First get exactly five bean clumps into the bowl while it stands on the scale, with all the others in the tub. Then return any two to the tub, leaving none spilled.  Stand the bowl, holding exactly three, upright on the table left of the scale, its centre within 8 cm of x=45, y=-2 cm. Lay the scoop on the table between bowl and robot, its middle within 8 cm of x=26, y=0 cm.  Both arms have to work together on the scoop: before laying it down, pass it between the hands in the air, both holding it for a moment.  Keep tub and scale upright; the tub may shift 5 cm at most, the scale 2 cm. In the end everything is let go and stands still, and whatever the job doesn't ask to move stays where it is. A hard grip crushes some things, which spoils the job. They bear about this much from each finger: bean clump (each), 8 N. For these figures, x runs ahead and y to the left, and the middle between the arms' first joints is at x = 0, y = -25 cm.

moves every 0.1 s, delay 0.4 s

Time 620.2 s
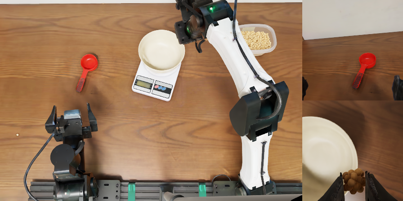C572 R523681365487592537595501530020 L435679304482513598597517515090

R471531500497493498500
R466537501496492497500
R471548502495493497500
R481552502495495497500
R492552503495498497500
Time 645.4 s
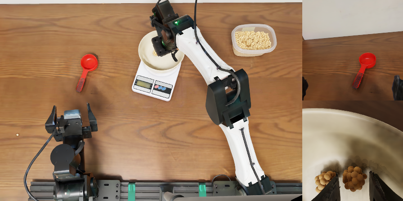C572 R507708369487594530592500540028 L435679304482513597597517515090

R537451504505505502500
R547466506503507501500
R551475506503508501500
R551482502502507500500
R550484502502506500500
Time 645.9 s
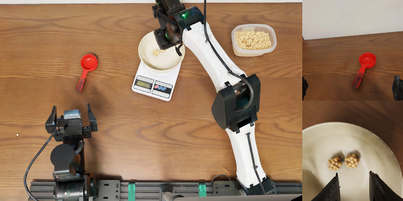C572 R510692368485593535592500540028 L435679304482513597597517515090

R549484502502506500500
R549484502502506500500
R548484502502506500500
R548483502502506500500
R548483501502506500500
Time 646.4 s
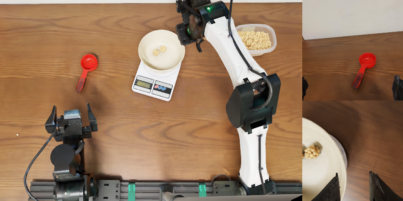C572 R529691370491594534595498531028 L435679304482513597597517515090

R548484500502506500500
R549485499502505500500
R548485499501505500500
R548486499501505500500
R548486499501506500500
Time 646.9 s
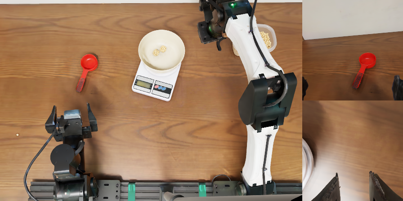C572 R547692372496595532597496522028 L435679304482513597597517515090

R547487500501506500500
R547489501501506499500
R547490504502506499500
R547495504501505499500
R541509505499505499500
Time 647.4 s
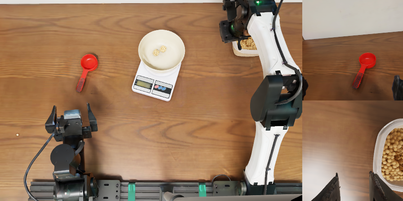C572 R566693372501596530599495515028 L435679304482513597597517515090

R534520505498504500500
R526523505498503500500
R522519506
R518511505
R514510503
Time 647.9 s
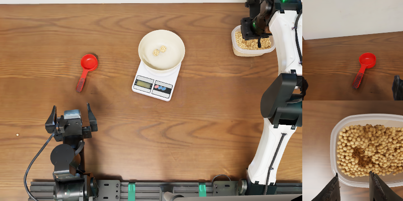C572 R582691373505595531599493508028 L435679304482513597597517515090

R510512502
R508515501
R508519498
R508519497498502501500
R508518497
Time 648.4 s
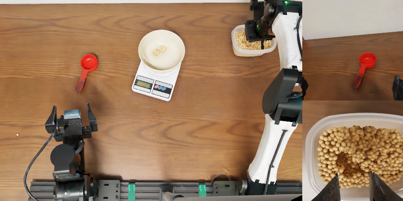C572 R588698375506595530599492506028 L435679304482513597597517515090

R508517498
R508515497498502501500
R508512496498502501500
R508510496498502501500
R508508496
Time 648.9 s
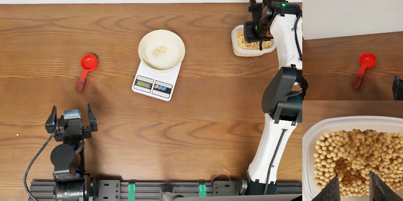C572 R588702376506595531599492506028 L435679304482513597597517515090

R508508497
R508508497
R506507497
R503505497
R500502499
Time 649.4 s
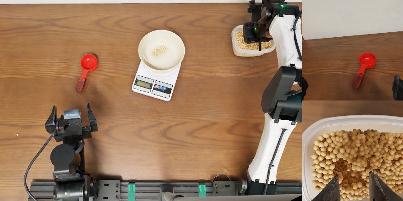C572 R589703376506595530599492506028 L435679304482513597597517515090

hold
hold
hold
R500502501
R500505502
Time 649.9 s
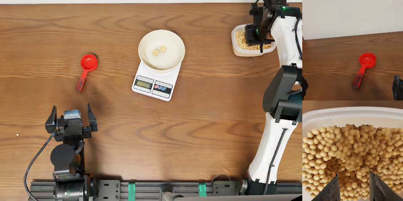C572 R591705375506596529600492505028 L435679304482513597597517515090

R500507503
R500510502
R500511502
R500510502
R500506501
R500507501
R500508501
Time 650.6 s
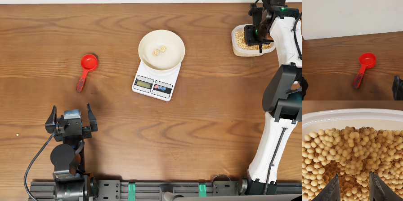C572 R591707376506596529600492505028 L435679304482513597597517515090

R500510502
R500508501
R500508501
R500507502
R500509502
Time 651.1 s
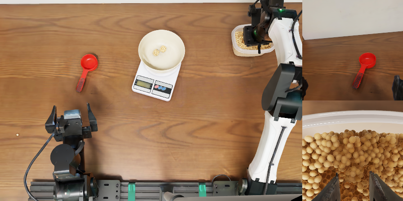C572 R591710377506595529600492505028 L435679304482513597597517515090

R500507501
R499505500
R499503499
R499503499
R499503499
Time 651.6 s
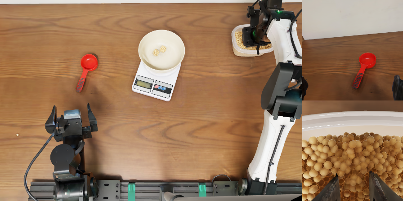C572 R591713378506595529600492505028 L435679304482513597597517515090

R499503499
R499503499
R500502499
R499502499
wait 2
R500500500500500500491
R500500500500500500491
R499500500500500500495
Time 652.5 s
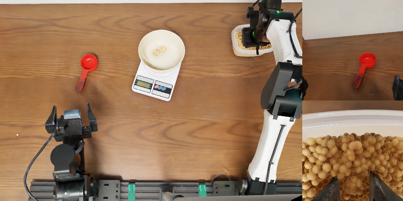C572 R591714378506596529600492505028 L435679304482513597597517515090

hold
hold
hold
hold
hold
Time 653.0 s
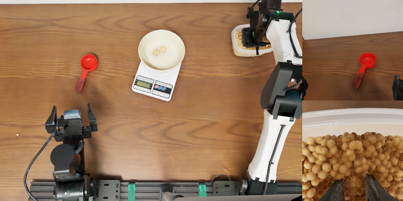C572 R591714378506596529600492505020 L435679304482513597597517515090

R500489502502500500500
R500479504504500499500
R501466506507500499500
R501452507510500498500
R500438500507502500500
R498424493503505501500
R499429500505505501500
R500441507510504500500
R499459500508503500500
R498467494506502500500
R498468492505502500500
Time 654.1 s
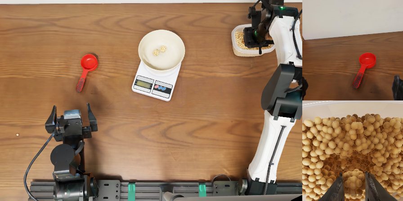C572 R590707374505597523600494503020 L435679304482513597597517515090

R498468494506502500500
R498468495506502500500
R498468495506502500500
R498468498506501500500
R498468501507501499500
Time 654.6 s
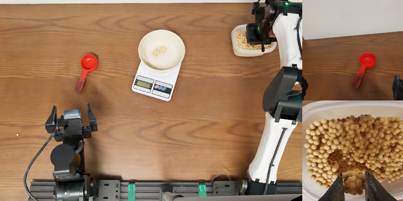C572 R590702372505597524600494500020 L435679304482513597597517515090

R499469503507501499500
R499470503507500499500
R500469503507500499500
R500469503507500499500
R500472503506500499500
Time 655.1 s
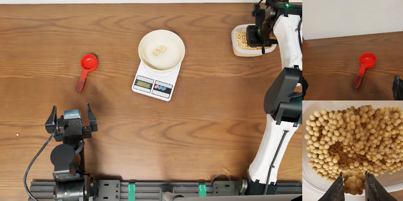C572 R590702370505597522600495499020 L435679304482513597597517515090

R500481502504500500500
R500493502
hold
hold
hold
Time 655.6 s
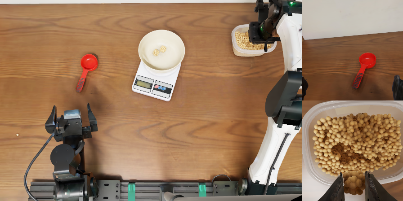C572 R590695370506596527600494499020 L435679304482513597597517515090

hold
R500502500
R500504500
R499504500
R499504500
R499504500
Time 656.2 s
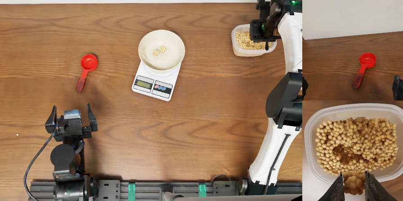C572 R590693371506596529600494499020 L435679304482513597597517515090

R500505500
R490503498499499500500
R480500496499497500500
R469497493499495501500
R457494491499493501500
R455489489500492501500
R455481488501493501500
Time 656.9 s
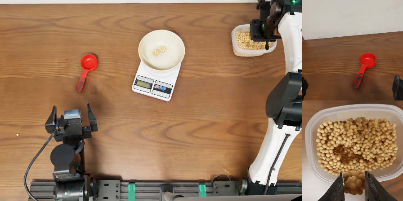C572 R589693371506595529600494499020 L435679304482513597597517515090

R457477488502493501500
R457478488502493501500
R456482487501493501500
R456486486501493501500
R457487486501493501500
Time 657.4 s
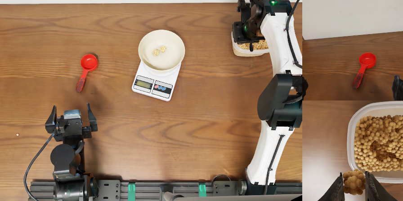C572 R573693369502596527600495508020 L435679304482513597597517515090

R457487486501493501500
R456487486501493501500
R457488487501494501500
R457487488502494501500
R457486490502494501500
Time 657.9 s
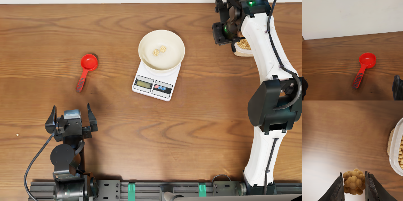C572 R555690367498596528598497519020 L435679304482513597597517515090

R458486491503494501500
R457487494503493501500
R457491493502493501500
R457494494502494501500
R457503493500494500500
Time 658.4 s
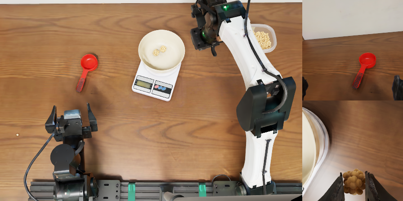C572 R537689362494596526596498529020 L435679304482513597597517515090

R457509492498493500500
R458510493498493499500
R460516495498494499500
R461523496499494500500
R466528496498495499500
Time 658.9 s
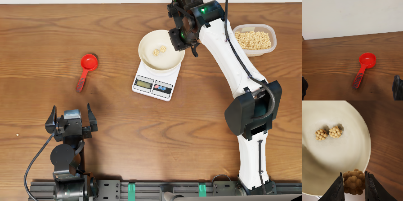C572 R519684360489595529592499538020 L435679304482513597597517515090

R476535499498497499500
R485537502
R493537502
R499538497496500497500
R499533496495499497500
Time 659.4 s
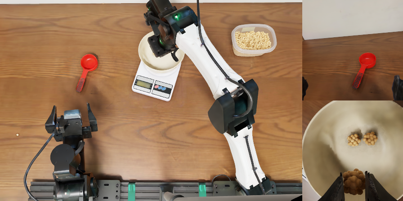C572 R503690357487596525589500546020 L435679304482513597597517515090

R499530496496499497500
R498528497497499498500
R499526496497499498500
R499526495497499498500
R500527495497499497500
